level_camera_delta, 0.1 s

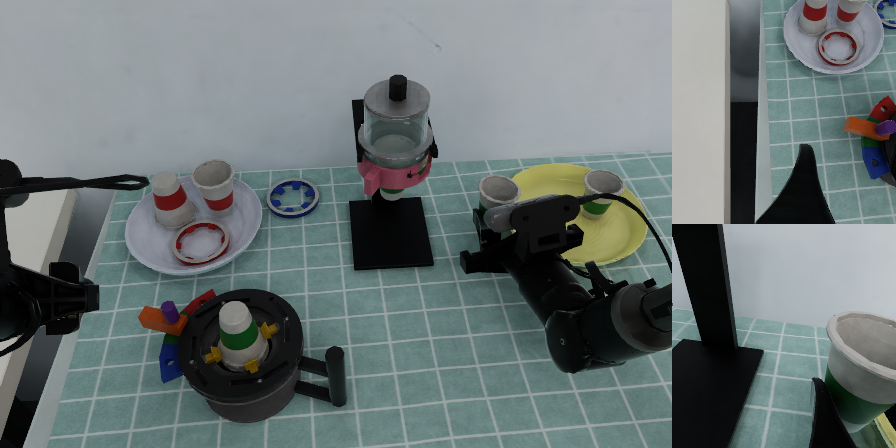R 178 528 497, -22 20 95, 97 -4 23, 36. L -269 396 295, 1 77 63, 100 -1 0, 54. Camera 586, -3 73 68, 100 4 0

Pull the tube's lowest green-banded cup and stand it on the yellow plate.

R565492554490530504490 L500500500500500500501
